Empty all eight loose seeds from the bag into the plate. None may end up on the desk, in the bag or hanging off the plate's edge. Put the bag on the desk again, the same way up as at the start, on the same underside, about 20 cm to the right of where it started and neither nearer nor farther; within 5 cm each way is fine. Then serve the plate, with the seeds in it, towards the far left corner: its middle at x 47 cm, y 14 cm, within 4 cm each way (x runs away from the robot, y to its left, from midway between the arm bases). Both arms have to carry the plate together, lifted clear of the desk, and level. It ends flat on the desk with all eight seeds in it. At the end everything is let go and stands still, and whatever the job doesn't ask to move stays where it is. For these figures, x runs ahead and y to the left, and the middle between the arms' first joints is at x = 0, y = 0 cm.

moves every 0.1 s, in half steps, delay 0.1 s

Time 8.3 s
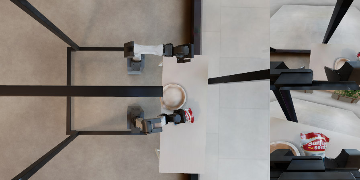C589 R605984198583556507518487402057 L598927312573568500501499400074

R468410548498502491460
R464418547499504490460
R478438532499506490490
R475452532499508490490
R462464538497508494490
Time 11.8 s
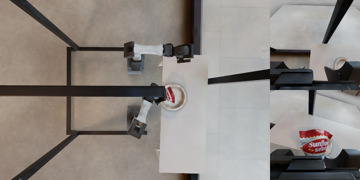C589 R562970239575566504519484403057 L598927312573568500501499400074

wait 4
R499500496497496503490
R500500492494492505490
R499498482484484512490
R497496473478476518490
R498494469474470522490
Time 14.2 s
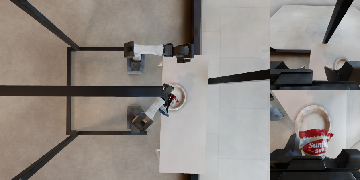C589 R567968221534592481584461463057 L598927312573568500501499400074

R521514499468476524490
R520512501468480521490
R518508502465486521490
R517506506464490520490
R515506513464494517490
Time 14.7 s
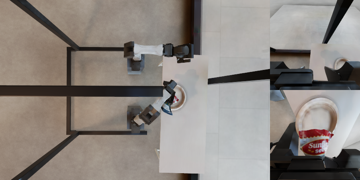C589 R571968222522591464594471482057 L598927312573568500501499400074

R512506516468496513490
R510506510476500509490
R507506507479502506490
R505506506477502508490
R505508509476502509490
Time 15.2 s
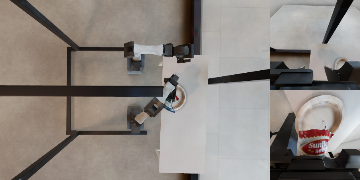C589 R574967225515584448597477490057 L598927312573568500501499400074

R503512506484502506490
R500512503487502504490
R500506500486502505490
R499508499488502505490
R497514497491502502490
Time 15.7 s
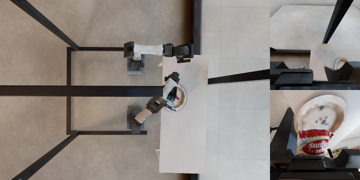C589 R575967227512580441598480492057 L598927312573568500501499400074

R495512494494502503490
R495512494494502503490
R495512494494502503490
R495512494494502503490
R495510494
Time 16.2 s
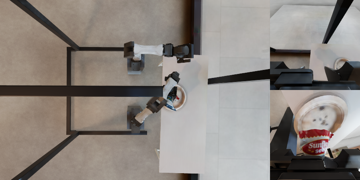C589 R575967227512579440598480492057 L598927312573568500501499400074

R496506496
R497502497
R497502497
hold
hold
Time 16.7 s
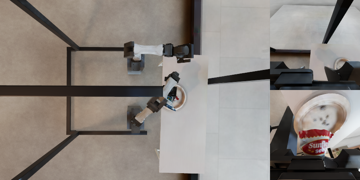C589 R575968227511578439598480492057 L598927312573568500501499400074

hold
R500500494503504497490
R502498487506506495490
R507494478513514485490
R510486466521520475490
R519472453528526466490
R525462442531530460490
R531466428528528463490
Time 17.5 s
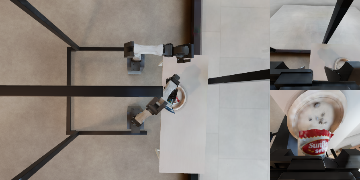C589 R576970222514582445594471481057 L598927312573568500501499400074

R530476418525526468490
R526482422519520474490
R526482422518516475490
R527482420519514477490
R529482416519514477490
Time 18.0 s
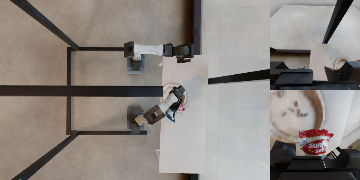C589 R581969208522586454581458460057 L598927312573568500501499400074

R529482413518514478490
R527484415518512478490
R526486419519510480490
R524490420521510478490
R526496422522510477490
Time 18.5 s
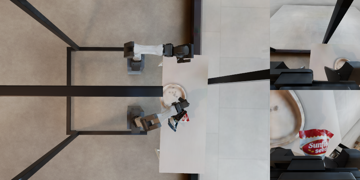C589 R588968190531586460566450444057 L598927312573568500501499400074

R520498433522508480490
R519506436523508478490
R522510436526510476490
R518508448523506478490
R516510447523508478490
